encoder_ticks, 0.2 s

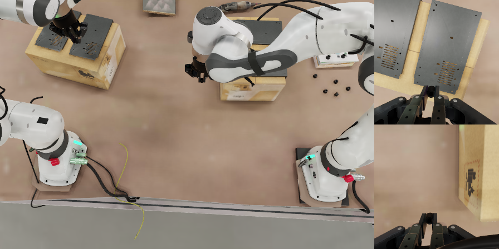R joints 29 15 33 -119 -9 130 67, 267 -17 179, -2 -1 -100, 5 -100 1, 15. L joints -8 -28 -3 -154 -1 126 -12, 367 462 251, 1 1 -100, 4 -100 -1, 16. Camera -278 22 1205, 33 1 -94, 5 -100 1
2382,2214,2427,699,1946,3523,2806,15,1952,1727,2016,301,2042,3477,1912,16

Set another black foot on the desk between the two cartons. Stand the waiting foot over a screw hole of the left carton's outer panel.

2441,2331,2394,762,1863,3567,2895,0,1973,1733,2060,316,2056,3459,1980,0
